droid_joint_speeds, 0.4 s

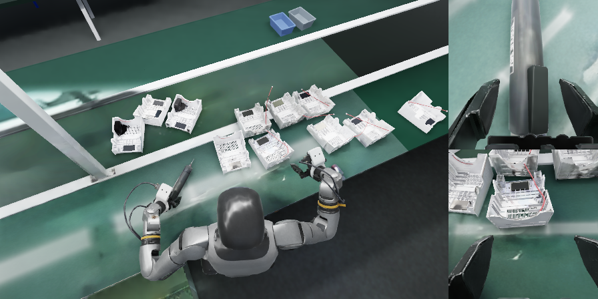R joints -12 -52 -33 -18 18 72 58, 298 -277 164, 72 31 -62, 36 -93 -5, 82. L joints 20 51 21 -18 -27 35 -40, 234 261 29, 66 -34 -67, -47 -88 -2, 62. Camera -120 49 1053, 48 -2 -87, -5 -100 -1

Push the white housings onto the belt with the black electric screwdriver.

[0.00, 0.00, 0.00, 0.00, 0.00, 0.00, 0.00, 0.00, 0.31, 0.25, 0.80, -0.46, -0.44, 0.55, -0.18, 0.24]
